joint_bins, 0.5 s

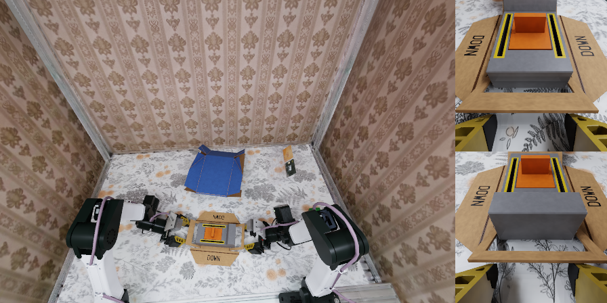R joints 10 99 22 18 -57 -55, 230 -125 24, 12 87 -48, 99 -14 0, 61. L joints -7 116 52 -28 62 93, 269 125 21, -13 -87 -47, -99 15 1, 60. Camera -89 -35 896, 67 -4 -74, -7 -100 -1

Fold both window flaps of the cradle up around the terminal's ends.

137 126 128 136 133 141 163 121 123 124 140 128 113 164
